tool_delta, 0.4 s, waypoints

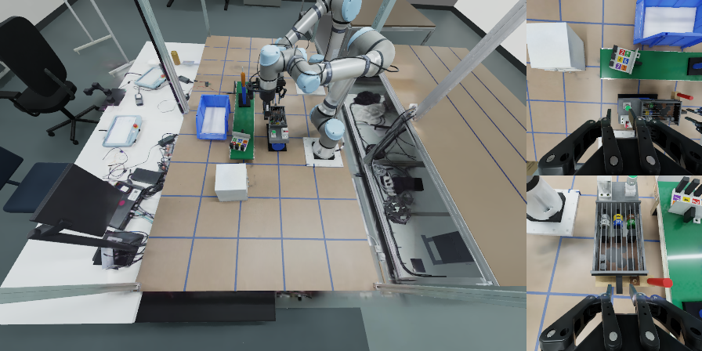R 130 880 1098, 1 94 -34, -100 -1 -5, 38. L 45 690 753, 0 100 0, -5 0 100, 38. Camera 1032, 4 87 49, 100 -5 0

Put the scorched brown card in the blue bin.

R496498526500500500499 L500500500500500500501
